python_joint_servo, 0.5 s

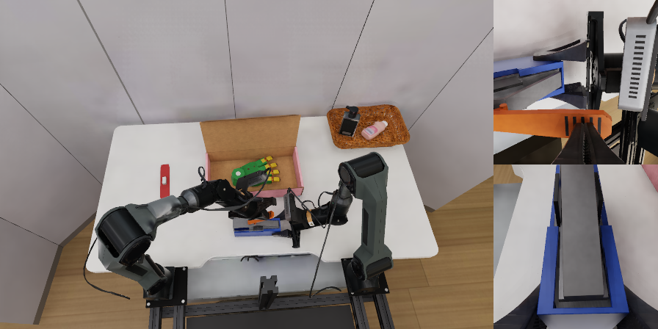R joints 18 122 -20 -64 -57 -10, 165 -66 29, 2 83 -56, 100 -2 0, 45. L joints -49 93 -50 -49 36 -12, 162 -27 164, -5 -60 -79, 1 -80 61, 0. Camera -147 23 1051, 48 0 -88, -4 -100 -2
right.servo_j([0.310, 2.134, -0.349, -1.113, -1.002, -0.172])
right.gripper.move(0.045)
left.servo_j([-0.847, 1.619, -0.878, -0.856, 0.620, -0.209])
left.gripper.move(0.000)

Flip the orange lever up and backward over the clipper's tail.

right.servo_j([0.310, 2.133, -0.348, -1.114, -0.991, -0.167])
right.gripper.move(0.000)
left.servo_j([-0.873, 1.638, -0.899, -0.826, 0.574, -0.251])
